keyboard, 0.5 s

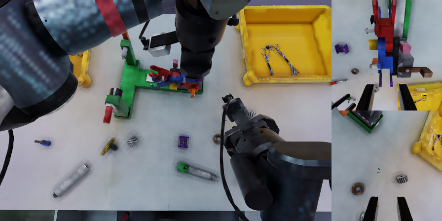R 207 485 101, 13 84 52, 83 -38 41, 24. L 71 406 239, 7 100 0, 12 -1 99, 33. Camera 602, 0 96 29, 100 0 0

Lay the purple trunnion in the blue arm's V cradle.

R> a88 f51 s14 k20 q28 l6
